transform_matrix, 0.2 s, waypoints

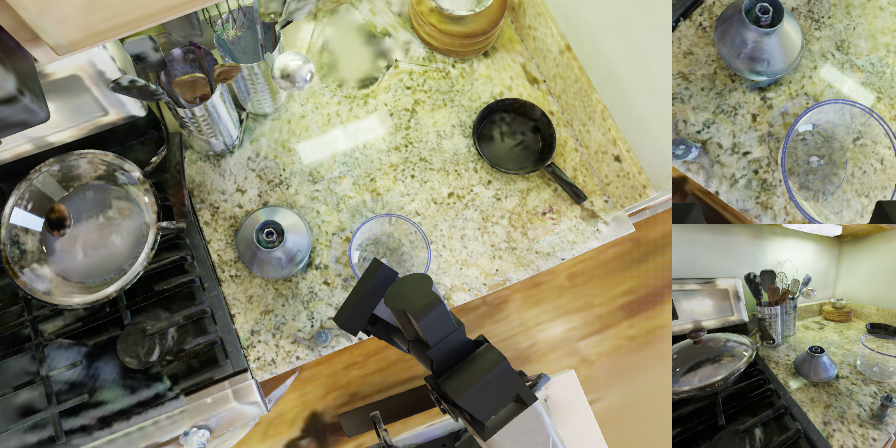R 263 67 161, 54 21 -82, 58 -79 18, 32. Camera 246 165 903, 22 -7 -97, -33 -94 0
matrix: 0.611 0.580 0.539 0.263 0.571 -0.794 0.208 0.067 0.549 0.181 -0.816 0.161; gripper: 0.032

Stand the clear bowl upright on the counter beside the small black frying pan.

matrix: 0.609 0.579 0.541 0.298 0.570 -0.795 0.209 0.083 0.551 0.181 -0.814 0.118; gripper: 0.040
